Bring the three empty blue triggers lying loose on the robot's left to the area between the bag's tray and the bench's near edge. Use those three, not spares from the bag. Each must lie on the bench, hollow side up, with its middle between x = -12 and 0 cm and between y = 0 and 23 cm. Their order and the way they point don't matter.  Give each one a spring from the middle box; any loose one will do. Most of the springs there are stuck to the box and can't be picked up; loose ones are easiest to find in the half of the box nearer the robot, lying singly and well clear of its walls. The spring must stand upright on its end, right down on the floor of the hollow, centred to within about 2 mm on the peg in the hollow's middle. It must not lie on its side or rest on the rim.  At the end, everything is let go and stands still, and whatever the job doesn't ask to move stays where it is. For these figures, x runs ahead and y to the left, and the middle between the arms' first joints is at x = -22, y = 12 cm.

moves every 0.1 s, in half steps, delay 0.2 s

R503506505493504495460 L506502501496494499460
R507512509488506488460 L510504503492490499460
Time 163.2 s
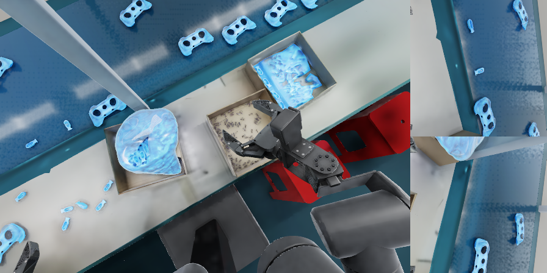C580 R519619288444556561572497569108e576579167 L377621207483557580598499521109e448585098

R500498512495502491460e530510541 L511498506494494499460e492502501
R497492510502498498460e521494519 L505496505500500500460e497504504
R500498502500498500468 L500498500500502500463
R502502500498500500478 L500500500500500500473
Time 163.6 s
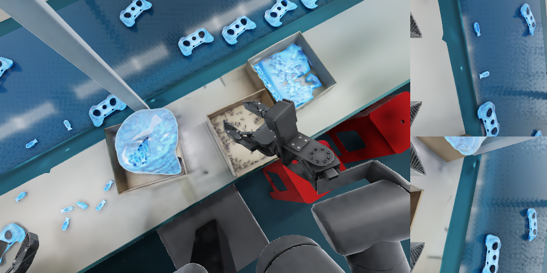C580 R519621289448562559574498567067e579581173 L378621208480560577597499526067e447585099

R500500500500500500490 L500498502500500500486
L500500502500500500495
hold
hold
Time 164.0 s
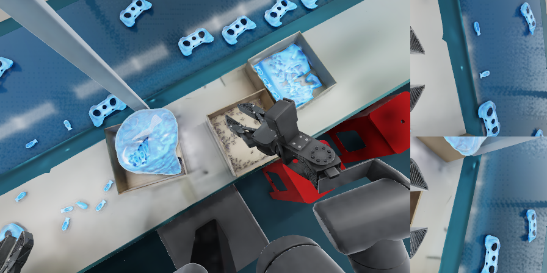C580 R519621289448562559573498568041e580581173 L378621208480560577597499525036e447586099

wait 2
R503506505495504495500 L500500500494494499500
R503506505495504495500 L500500500494494499500
R495492509e509506520 L503492507
R497496504e509496509
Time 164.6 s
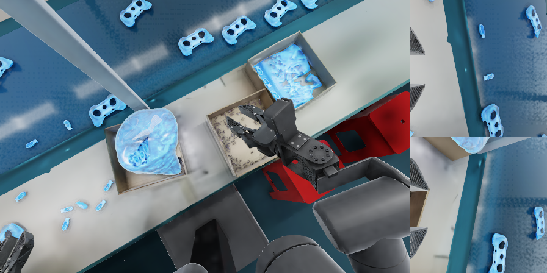C580 R520622289450565558575498566041e580582174 L378622207479562575596500528035e447587100

hold
hold
hold
hold
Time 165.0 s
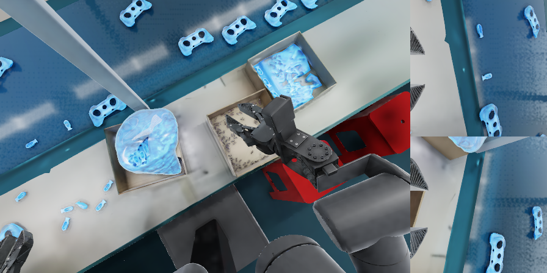C580 R520622290450565558575498567041e581583178 L378621208478562575596500528035e445588100

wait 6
R503506505493502495500 L501506496496504497500
R507512509487504490500 L501514494492506497500
R513512522481508481500 L500526490482512497500
R519522523472514473500e528546703 L502538486475516494500e396488482
R535526507466516471500e585446685 L503550482466522495500e362482487
R569546472451520462500e621360662 L498560473458526498500
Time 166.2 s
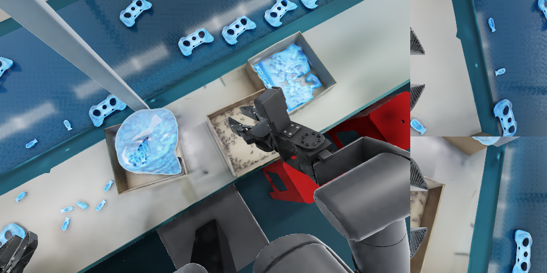C580 R522627290459576551578500563041e583590191 L379626206485570570598499522035e436588099

R597556436442522457500e619328632 L502564474456528497500
R616568406432526453500e601324609 L504564476458528498500
R624574388432526453500e570346582 L505562479460526500500
R617574384437522460500e542382555 L505558481461526502500e364452554
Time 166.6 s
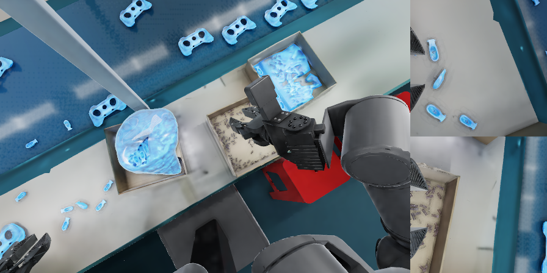C580 R527632287472588539582501557041e594580209 L380638200498588548600500505035e408584101

R580556413457512475500 L504546484467522501500e379438552
R552538437472508486500 L493538483471516504500e399442553
R533526458481506489500 L492526489481510503500
R523518471487504494500 L497516495490506502500
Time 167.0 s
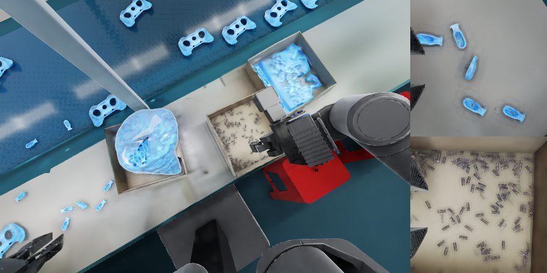C580 R546644269496600507589500546041e602560219 L382649196504597524599499488035e384576110

R511508483494500497500 L500508498
R503504492
hold
hold
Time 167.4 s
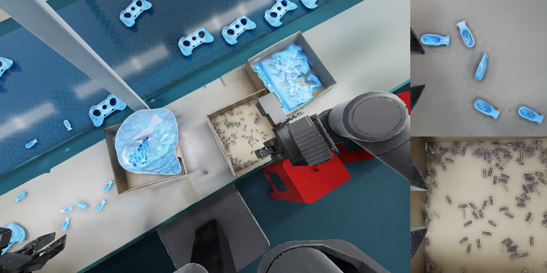C580 R549647264500600500590500544041e603558220 L382652195503598517599500484035e377573115

hold
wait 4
R502496500500492500483 L496504501502502498500
R502492502500484500483 L493508503504502499500
R503492509500458500487 L488516498506500499500
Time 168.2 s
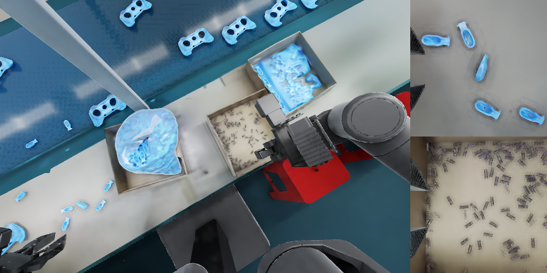C580 R550647264501600500589500545039e603558221 L381652195503598518599500484035e377572115

R504496513500436500495 L486522500510500498500e504454472
R505496519502424500500e497492534 L480532499515502496500e511454465
R501494520502416502500e509432518 L474540496515502496500
R508490515502400500500e516358515 L477540492515500494500
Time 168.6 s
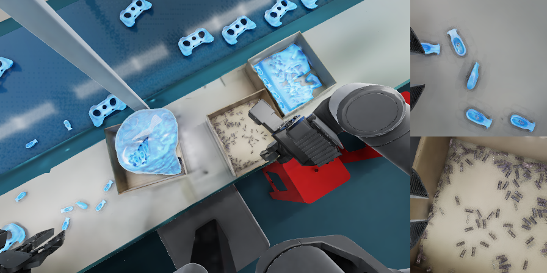C580 R551647264500600499571500571025e602559224 L378655198504596526599501483035e378565110

R509488509498380500500e508318511 L477536494515500494500
R506484503494356497500e498302512 L481530495511500496500
R500482488491334495500e488306514 L484526496509500497500
R499484467485318490500e477320519 L490518498507500497500
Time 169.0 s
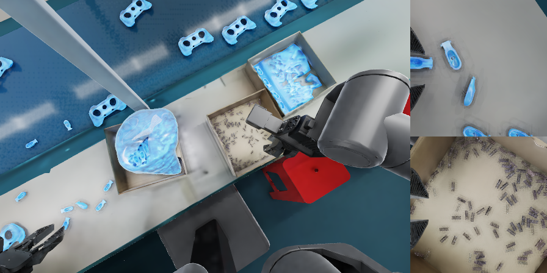C580 R553648271499600506548495588024e603548225 L372662199507593537598500481035e381562105

R506488448482306483500e472342522 L493514495504498499500
R520496434479306477500e470372526 L496506497
R539506431482314471500e473408532 L501504496
R553510441486330472500e476440535
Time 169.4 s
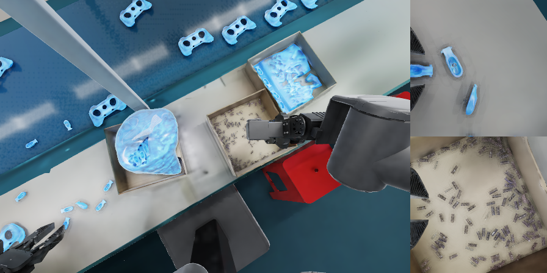C580 R549645278491599511487488598024e603529225 L370665199508591541598500481035e382562104

R557512460489352476500e482468538
R551508484495370483500e488492539
R534504501497390491500
R518502515500408498500
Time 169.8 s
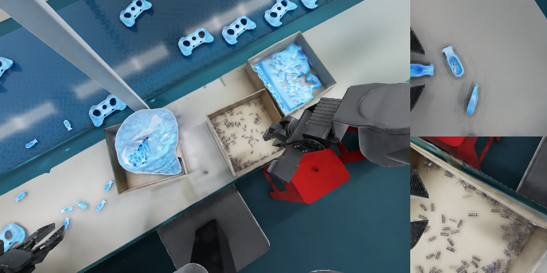C580 R553646272498600501410498543024e599520230 L370665198508591542598500481035e383562104

R507500517500414500500
R505500517500414500500
R503498519500414502500
R501498518500414502500
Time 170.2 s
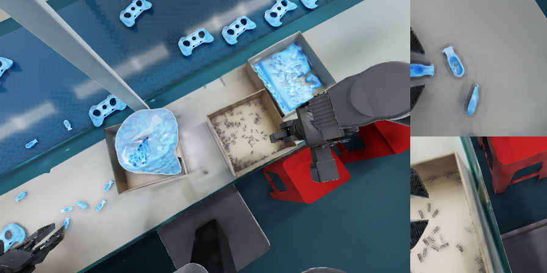C580 R558646273501600499403500474024e598522237 L370665198508591542598500482035e383562104

R499498518502414502500
R494498513500412502500
R497498510500412502500
R499506504500412502500
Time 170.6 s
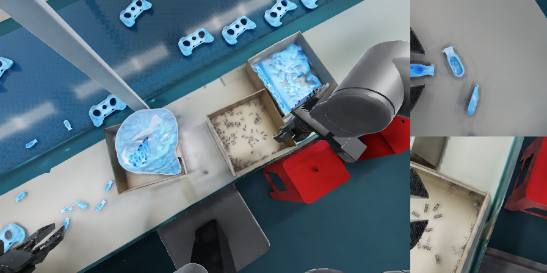C580 R560646276500600500438500421024e597525240 L370665198508591542598500482035e383562104

R506512499498412500500e494474499
R509538491496420497500e492492513
R509558491496428497500
R508578487494460499500
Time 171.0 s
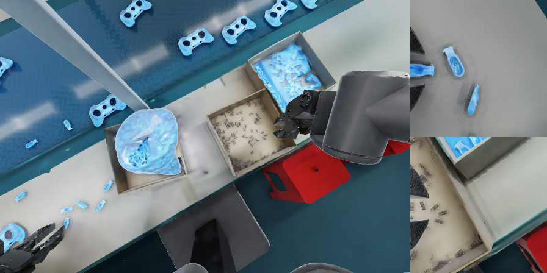C580 R560648280500600502498502400024e596522241 L370665198508591542598500482035e383562104

R506590487496490499500
R500572490
R499548492
R500522498
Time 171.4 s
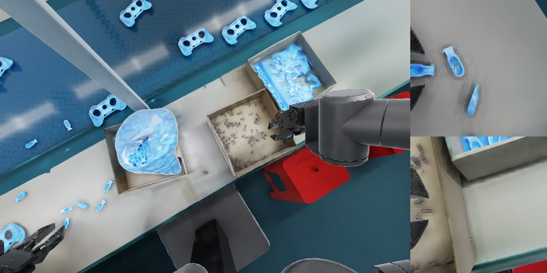C580 R561662279500600501522501403024e595528247 L370665198508591542598500482035e383562104

R500510498
hold
hold
hold
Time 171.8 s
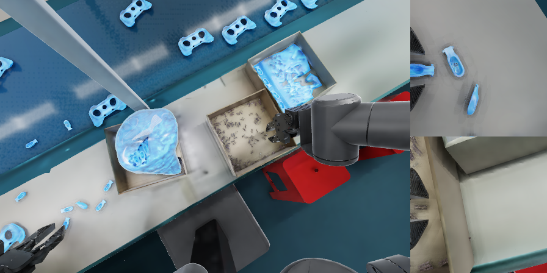C580 R561666279500600500522500403024e595532249 L370665198508591542598500482035e383562104

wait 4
R502502502500500500491 L500502500
R503504505500500500491 L502504500
R505506505498500500493 L502506502
R505506505 L499506504
R505506507 L499504504
R505506507 L501504504
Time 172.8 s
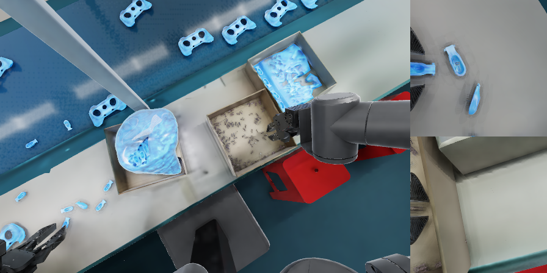C580 R562667279501600499522499403016e595533250 L370666198508591541598500482035e383562104

R505506505500502502500 L501504504
R505506505 L501504504
R502508502 L502506502
R496510499 L502508502
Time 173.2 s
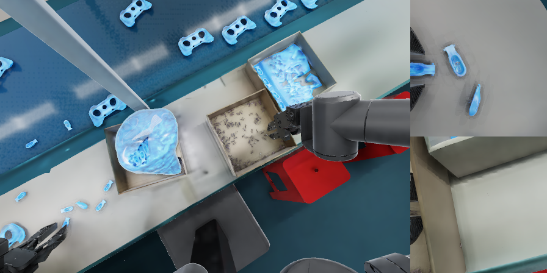C580 R563669281500600500522500402016e595533250 L370667198507591541598500482035e382562105

R494508497 L500506502
R496506497 L499504504
R498506498 L499504504
R498506498 L500504502
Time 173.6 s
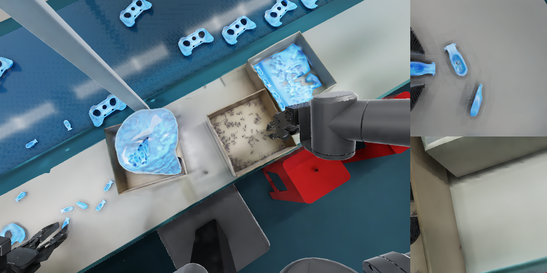C580 R562670281500600499522499402016e594535251 L370669198508591541598500482035e382563105

R498504500 L500502502
R498504500 L500502502
R498504500 L499504504
R498504500 L499504504
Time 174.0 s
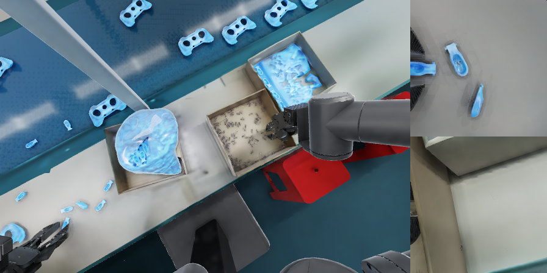C580 R562671281500600499522499402016e594536251 L370670198508591541598500482035e382563105

R498504500 L499502504
R498504500 L500502502
R498504498 L500504502
R498506498 L500504502
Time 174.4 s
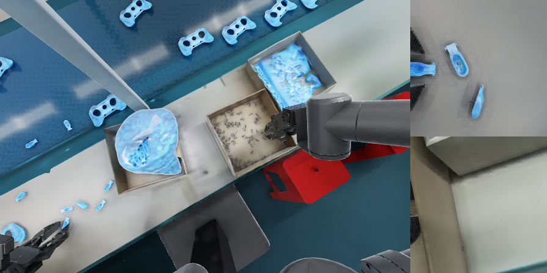C580 R561672281500600499522499402016e594537251 L370671198508591541598500482035e381563106

R498506498 L499502504
R500500500 L500500500
hold
R500496500
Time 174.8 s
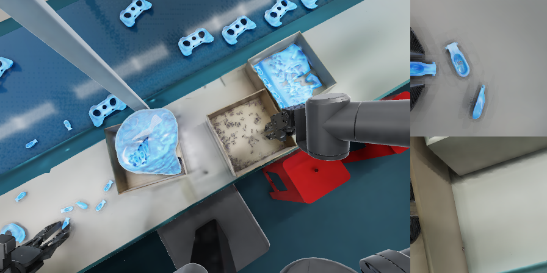C580 R561672281500600499522499402015e594537252 L370671198508591541598500482035e381563106

R500494498
R500494498
R500494500
hold
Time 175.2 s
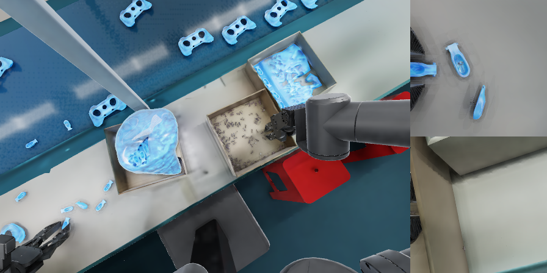C580 R561672281500600499522499402015e594537251 L370671198507591541598500482035e381563106

hold
hold
R502498502500500500485 L500502500500500500475
R500498502500500500485 L500504500500500500475
R500498502500500500491 L500502500500500500481
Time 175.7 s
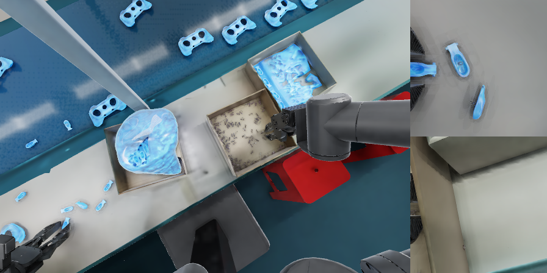C580 R561672280500600499522499402012e594536251 L370671198508591542598500482032e381563106

L498500502500500500493
L498500500500500500494
L498500500500500500494
R500494500 L500496500
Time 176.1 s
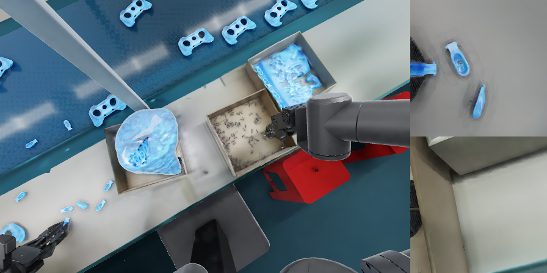C580 R561671281500600499522499402003e594536251 L370671198508591542598500482016e381563106

R500488500 L500490500
R500484500 L500484500
R498482500 L502480498
R498488500 L502488498
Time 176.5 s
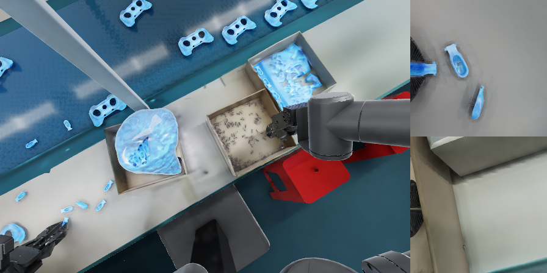C580 R561670281500600499522499402003e594535251 L370670198508591542598500482016e381563106

R498496500 L502496498
hold
hold
R500484500 L504490499
